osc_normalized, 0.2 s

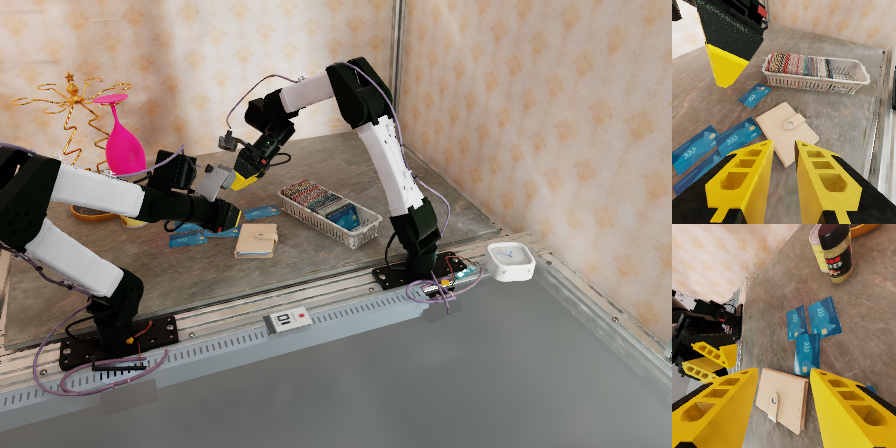R 324 19 113, -28 77 -57, 80 -15 -59, 52. L 195 55 109, 46 -72 -51, -84 -54 0, 21. Camera -795 183 694, 79 -29 -53, -35 -94 0

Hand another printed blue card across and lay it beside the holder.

[0.005, -0.003, 0.012, 0.001, -0.012, -0.013, -0.12, 0.000, 0.000, 0.000, 0.000, 0.000, 0.000, 0.53]
